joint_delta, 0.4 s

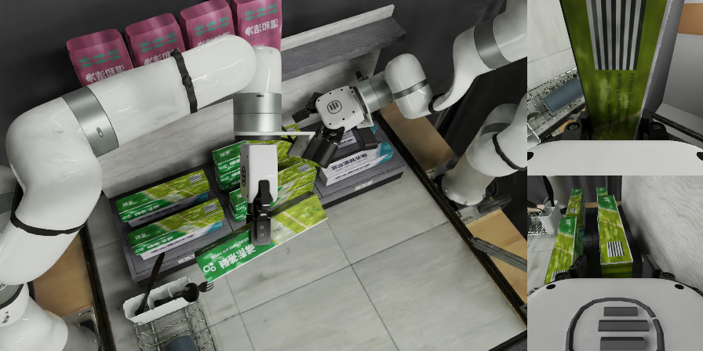R joints -52 -16 13 25 122 41 39, 236 -140 208, 10 92 -38, 99 -11 0, 67. L joints 27 15 -14 99 -40 115 18, -60 101 406, -74 31 -60, -62 6 79, 39. Camera -322 210 1070, 47 -21 -86, -40 -92 1

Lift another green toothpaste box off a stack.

R506560520543543490461499 L536510506418362486550487
